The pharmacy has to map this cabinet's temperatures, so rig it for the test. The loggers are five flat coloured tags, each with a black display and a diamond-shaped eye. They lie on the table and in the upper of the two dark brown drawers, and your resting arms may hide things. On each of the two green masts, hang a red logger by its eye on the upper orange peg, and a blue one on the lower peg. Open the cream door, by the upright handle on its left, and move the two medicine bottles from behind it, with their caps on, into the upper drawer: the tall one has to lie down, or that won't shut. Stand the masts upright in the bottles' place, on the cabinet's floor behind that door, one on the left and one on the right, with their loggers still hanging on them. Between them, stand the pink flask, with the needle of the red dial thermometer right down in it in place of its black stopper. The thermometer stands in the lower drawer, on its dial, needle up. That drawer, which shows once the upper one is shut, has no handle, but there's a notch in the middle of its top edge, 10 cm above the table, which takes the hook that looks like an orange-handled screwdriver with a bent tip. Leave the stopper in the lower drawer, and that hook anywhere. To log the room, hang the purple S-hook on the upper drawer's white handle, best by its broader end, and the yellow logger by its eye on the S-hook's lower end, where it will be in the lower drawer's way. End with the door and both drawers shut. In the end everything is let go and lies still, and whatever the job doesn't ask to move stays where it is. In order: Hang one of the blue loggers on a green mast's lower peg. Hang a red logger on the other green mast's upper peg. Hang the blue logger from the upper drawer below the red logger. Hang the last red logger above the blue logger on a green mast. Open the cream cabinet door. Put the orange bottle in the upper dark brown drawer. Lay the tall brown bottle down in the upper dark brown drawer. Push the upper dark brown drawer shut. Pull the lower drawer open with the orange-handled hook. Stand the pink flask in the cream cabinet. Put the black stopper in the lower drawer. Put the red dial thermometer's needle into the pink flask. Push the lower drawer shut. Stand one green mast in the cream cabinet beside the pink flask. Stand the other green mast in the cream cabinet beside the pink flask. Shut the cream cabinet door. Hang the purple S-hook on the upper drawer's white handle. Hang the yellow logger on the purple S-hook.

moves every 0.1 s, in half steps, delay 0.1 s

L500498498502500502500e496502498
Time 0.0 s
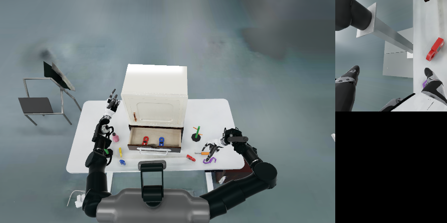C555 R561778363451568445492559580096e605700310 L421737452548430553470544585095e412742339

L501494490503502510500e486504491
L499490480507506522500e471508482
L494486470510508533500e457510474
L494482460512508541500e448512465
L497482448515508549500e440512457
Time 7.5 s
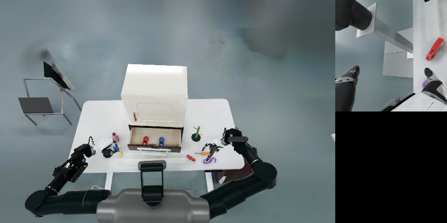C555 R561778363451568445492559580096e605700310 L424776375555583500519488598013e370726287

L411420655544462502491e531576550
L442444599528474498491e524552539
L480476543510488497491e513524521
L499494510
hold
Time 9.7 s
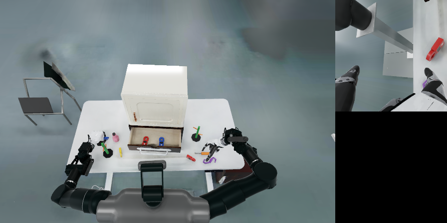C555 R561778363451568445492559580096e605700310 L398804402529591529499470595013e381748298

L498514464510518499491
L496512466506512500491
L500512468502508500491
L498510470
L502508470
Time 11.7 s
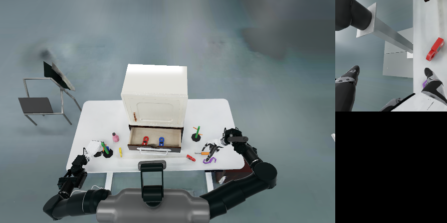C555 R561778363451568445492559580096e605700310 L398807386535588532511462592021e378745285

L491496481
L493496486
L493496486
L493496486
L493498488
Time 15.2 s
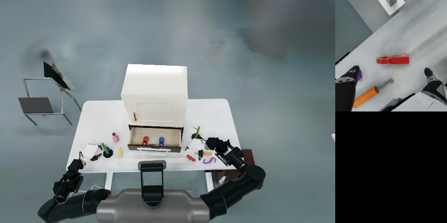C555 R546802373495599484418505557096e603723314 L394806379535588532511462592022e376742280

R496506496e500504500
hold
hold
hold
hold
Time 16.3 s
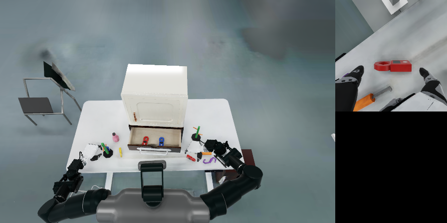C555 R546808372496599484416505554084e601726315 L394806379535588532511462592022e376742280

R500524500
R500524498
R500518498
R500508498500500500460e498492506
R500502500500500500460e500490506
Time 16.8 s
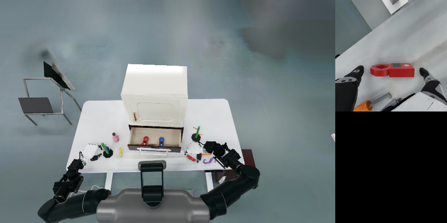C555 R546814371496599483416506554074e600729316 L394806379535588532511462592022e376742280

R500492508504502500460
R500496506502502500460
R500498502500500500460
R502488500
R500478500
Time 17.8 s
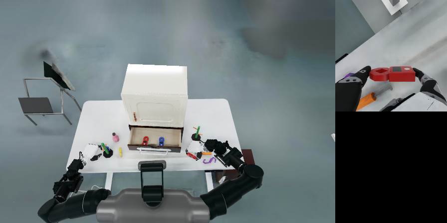C555 R546805372496599484416506554064e602723316 L394806379535588532511462592022e376742280

R500492504
R500496502
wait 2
R495486518504506504490e500500498
R484456563513522511490e500502500
R480422607521542519490e498506500
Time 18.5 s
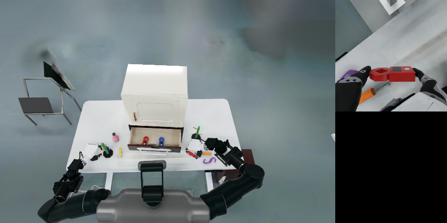C555 R545801376493599487418502558064e602723315 L394806379535588532511462592022e376742280

R483400623523552525490e498508502
R496396614521550527490e498508502
R505410588515542523490e498508502
R507446550507528514490e498506502
R503484516500510506490e500502500
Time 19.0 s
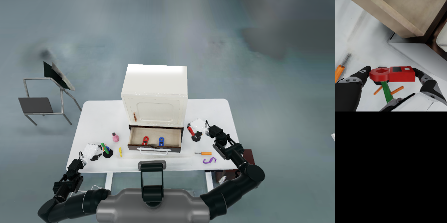C555 R543776403472595512451475583064e602724316 L394806379535588532511462592022e376742280

hold
hold
hold
hold
R497498514502508504490e496508506
R491498550499524512490e479526521
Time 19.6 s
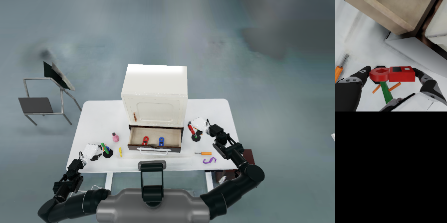C555 R543775405470595513454474585064e600725317 L394806379535588532511462592022e376742280

R485508581495540520490e458548540
R477526587487550525490e439560551
R468546570480552529490e431562548
R465554544477542525490e434554538
R471544518481526515490e453536523
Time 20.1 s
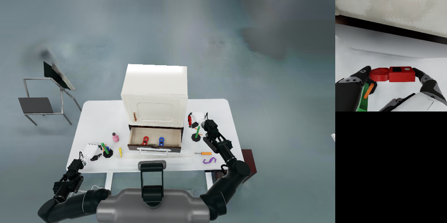C555 R541779424459589519496478597064e590735325 L394806379535588532511462592022e376742280

R482524503492508508490e479516509
R494508500
hold
hold
hold
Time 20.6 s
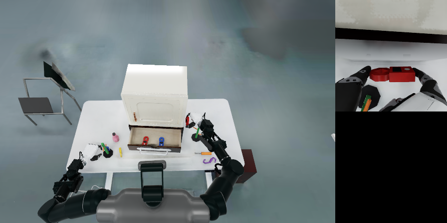C555 R538783425456588516504484599064e585739328 L394806379535588532511462592022e376742280

R506504496494504496490
R510506495490508493490
R506500496492506496490
R504498496494504498490
R508500496494506496490
R506500496494506496490
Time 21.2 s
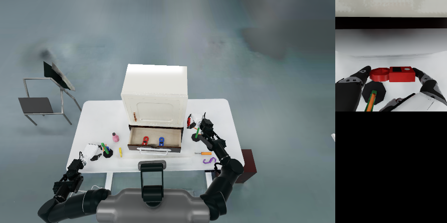C555 R541785424460591512509491599064e585739329 L394806379535588532511462592022e376742280

R504498498494504496490
R504498498494502496490
R504498498496502498490
R504500498496504498490
R504500498496504498490
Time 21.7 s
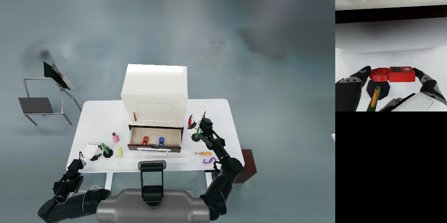C555 R542785423464593509513495599064e584738330 L394806379535588532511462592022e376742280

R502498498496502498490
R504498498496502498490
R504498500
R504498500498502498490
R504500500496504498490
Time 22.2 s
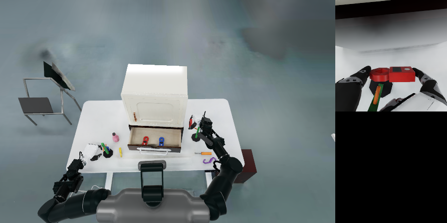C555 R543786422465594507515498599064e584737330 L394806379535588532511462592022e376742280

R504500500
R502500500498502498490
R504500498496502496490
R504500498496502498490
R504500498496502498490
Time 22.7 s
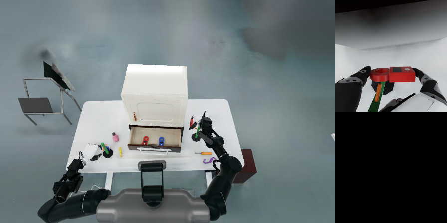C555 R545786422467594505517501599064e583737331 L394806379535588532511462592022e376742280

Re504486506
Re504486504
R506492504
R504494502
R502498502
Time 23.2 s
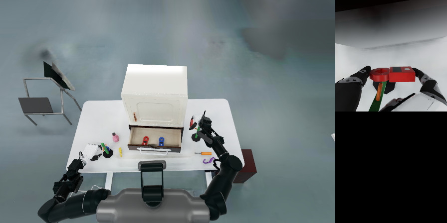C555 R545786421468595503518503598064e583735332 L394806379535588532511462592022e376742280

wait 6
R504500498
R506500496502500502490
R512502493
R519508489502500502490
R523508489
R527508487
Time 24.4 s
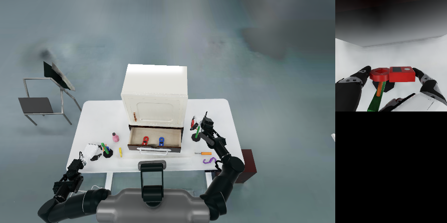C555 R547786421467594505517501598064e586735330 L394806379535588532511462592022e376742280

R525508489
R525508489
R519506491e514490493
R514504495e512488495
R508496500500500500524
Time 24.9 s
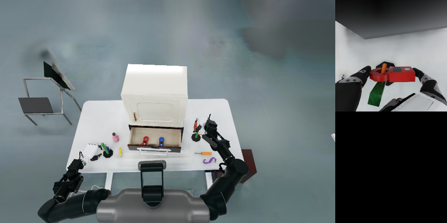C555 R552789418467594505518501598064e589735327 L394806379535588532511462592022e376742280

R502496500500500500524
R500500498500500500519
R500500498500500500505
hold
hold
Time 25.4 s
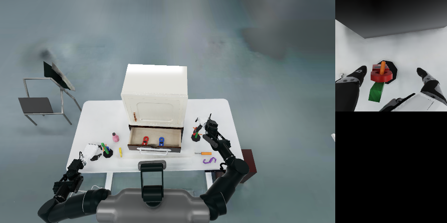C555 R553788418467594505517501598077e590734327 L394806379535588532511462592022e376742280

hold
R502492498
R504480498
R506460500
R506444502
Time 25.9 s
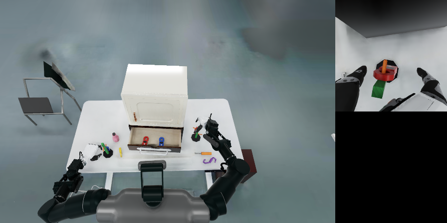C555 R553786418467594504518502598078e590733327 L394806379535588532511462592022e376742280

R506450504
R506462504
R504480502
R500490502e504486502
R498496500e502488502
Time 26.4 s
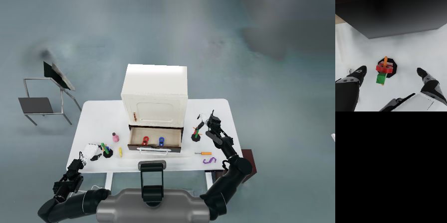C555 R554778418467594504518502598078e592729327 L394806379535588532511462592022e376742280

R500492504
R500494502
hold
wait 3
R500494502502498500500e502500498
R502480500510494499500e511498489
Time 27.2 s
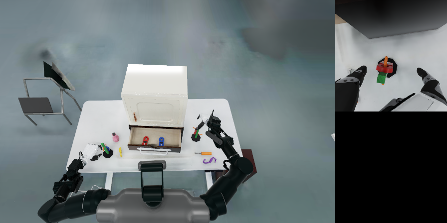C555 R554777418467594505517501598078e593728326 L395806379535588532511462592023e376742280

R504462496518486495500e523496475
R507446488527480489500e534492464
R505434478533474486500e541488452
R498424466537468482500e543482442
R491420449539462476500e544476436
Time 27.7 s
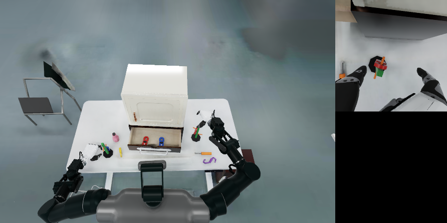C555 R553762416471593521498477597078e599726319 L395806379535588532511462592023e376742280

R478422433540458470500e542472432
R466434418536456466500e536466434
R457450407530454464500e530462438
R453466403526454461500e523460441
R455484403522458463500e517462449
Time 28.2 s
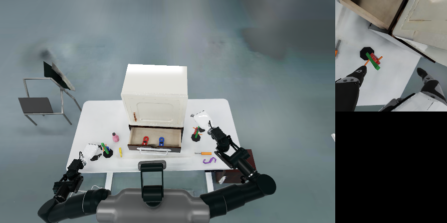C555 R543743397483588544451454574078e608718304 L395806379535588532511462592023e376742280

R461496414516464467500e512466457
R472506432510472472500e508472468
R484504459505484484500e503482480
R497504484502494494500e503492490
R502502498
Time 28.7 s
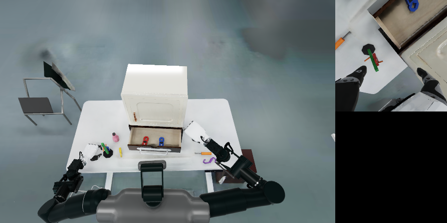C555 R535741381490586551425460553078e610711295 L395806379535588532511462592023e376742280

R502504500
hold
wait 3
R498502502498500502500e500502504
R492508506494498506500e497510514
R479516513489494509500e495518526
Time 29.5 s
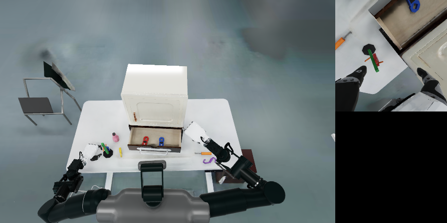C555 R535742381490586550425460553078e610712296 L395806379535588532511462592023e376742280

R463524516487488513500e490524541
R447522519485482517500e485526553
R433530518481478517500e478526565
R419534518481474515500e468522578
R407536511481470511500e459516586
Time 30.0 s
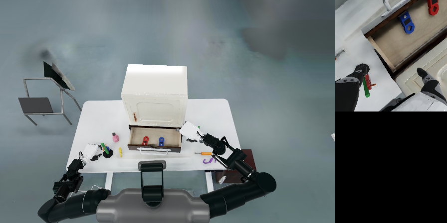C555 R523753383474591532422461549078e606717308 L395806379535588532511462592023e376742280

R404538505482466505500e449506589
R404540499484462497500e439494593
R412540497488462491500e429482590
R422538498491464485500e423472582
R436534500495466480500e420464574
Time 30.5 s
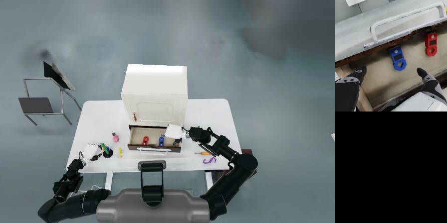C555 R503768382471596506409471530078e593716328 L395806379535588532511462592023e376742280

R450528503499468478500e418458562
R465520508503472476500e423456548
R477512515507476476500e430458536
R485504515507480480500e440462527
R491500514507486484500e455472518
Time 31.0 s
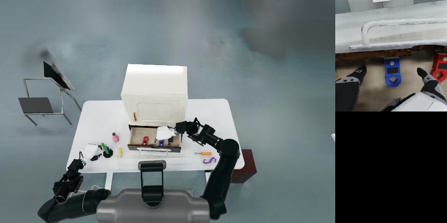C555 R496777383492600500401492507078e575708341 L395806379535588532511462592023e376742280

R493496512505492490500e471482508
R496496506e486492503
R498496502
hold
hold
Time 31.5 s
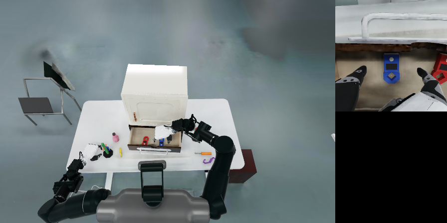C555 R495777385498600502400498502078e570704343 L395806379535588532511462592023e376742280

hold
R500510500500500500470
R500520502500500500470
R500530502500500500490
R500532502
R500532500
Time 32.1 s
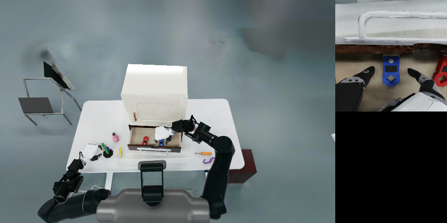C555 R495780385497600503400497502051e569706344 L395806379535588532511462592023e376742280

R500528500
R502528500
R502528502500500502500
R502518502500500502460e492500504
R502510500500502500460e492492502
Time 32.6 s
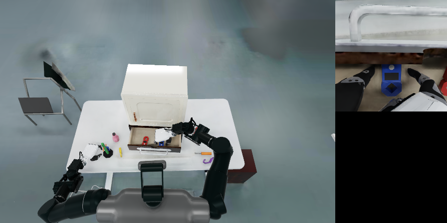C555 R496786385496600502400496502040e568710344 L395806379535588532511462592023e376742280

R496502500502500500476
R496500498500500500477
R498500498500500500477
R500490500
R500480500
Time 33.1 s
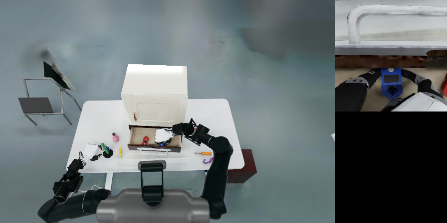C555 R495787385496600503400496502029e568708344 L395806379535588532511462592023e376742280

R500458502
R498442502
R500436504
R502436504
R500450504
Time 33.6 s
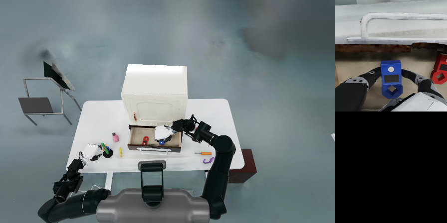C555 R495776385497600502400496502029e569702343 L395806379535588532511462592023e376742280

R500464504e494470496
R500482500e494480498
R498488504
R498496502
hold
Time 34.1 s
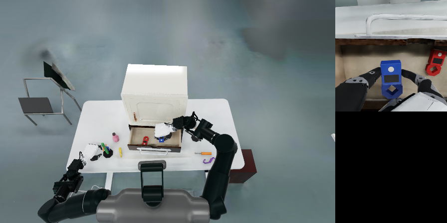C555 R495770385496600503400496502029e570697342 L395806379535588532511462592023e376742280

hold
R502496498498502502490e504500498
R508492492493506510490e518498493
R521484485487514521490e541498482
R535476480480524529490e562498471
R545466480476532537490e574498458
R555456483475540545490e583498447
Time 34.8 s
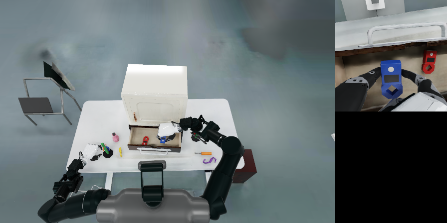C555 R498765381478597493403480515029e578697337 L395806379535588532511462592023e376742280

R565448492473548549490e588500433
R574442498473554551490e584500423
R584442507473560551490e579498414
R592444511475562549490e569498410
R597452513478562543490e557498409
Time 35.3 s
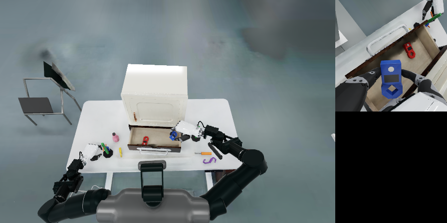C555 R514750380433574492438451562029e597697321 L395806379535588532511462592023e376742280

R597462513480558539490e545498414
R588470509484550533490e532500426
R570482506489538523490e521500443
R544492502491522514490e512500465
R520500499496508504490e505500484
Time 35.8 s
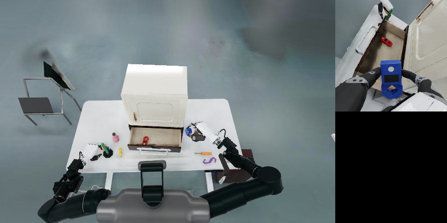C555 R533741383416552516485450585029e606696304 L395806379535588532511462592023e376742280

R506502498
hold
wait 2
R506504506498504502490e500502500
R520512529492512502490e500504506
R543524558484526503490e497506516
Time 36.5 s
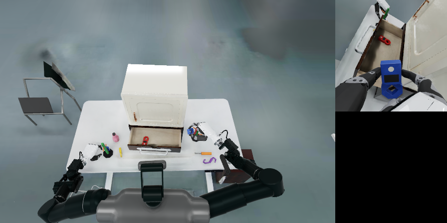C555 R536741384416551518490452587029e607697302 L395806379535588532511462592023e376742280

R564536580476536505490e495510524
R577546592469542508490e492514530
R593560595463548514490e490520536
R599574590457552518490e490526539
R600586580453556523490e488532539
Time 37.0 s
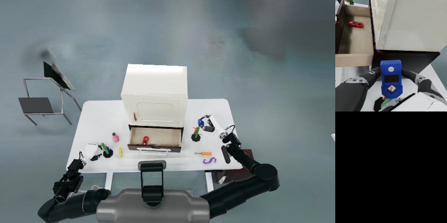C555 R556751407422551536528478593029e605700309 L395806379535588532511462592023e376742280

R591596561448554529490e486536541
R576606540446552535490e484542539
R557604523448548539490e484546537
R536608506447542545490e482548533
R516600493451536547490e482548529
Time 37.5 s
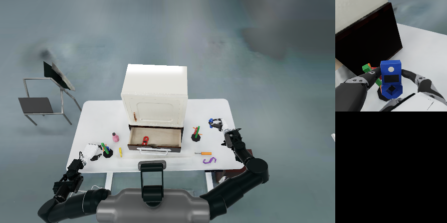C555 R577774419427546549566534567029e602709318 L395806379535588532511462592023e376742280

R497588484455532548490e483548523
R483574481461526546490e483544519
R477562481468520542490e485540515
R477546483474516537490e487534511
R481532487480512527490e490526507
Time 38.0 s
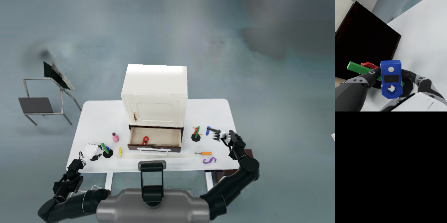C555 R575791416422533554555578531029e598719323 L395806379535588532511462592023e376742280

R486518491489506515490e494516504
R494510496496502508490e498508502
R498504500
hold
hold
